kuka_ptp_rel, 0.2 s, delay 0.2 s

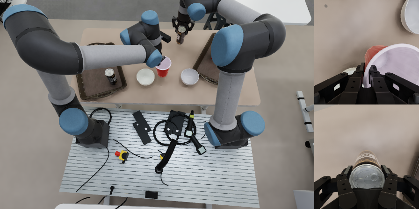R joints -166 -61 84 -112 -90 30, 614 -123 148, -1 0 -100, -28 -96 0, 50. L joints -234 -76 108 -124 -101 -8, 390 26 132, -14 -13 -98, -71 -68 19, 8. Camera -225 23 988, 38 0 -93, 1 -100 0

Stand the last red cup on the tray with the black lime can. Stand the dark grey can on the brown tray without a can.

R: PTP_REL {A1 -1.62, A2 -4.16, A3 6.04, A4 -1.85, A5 -0.01, A6 -1.62}
R: GRIP(9.8)
L: PTP_REL {A1 4.66, A2 -1.53, A3 1.64, A4 0.80, A5 -0.03, A6 4.74}
L: GRIP(7.3)
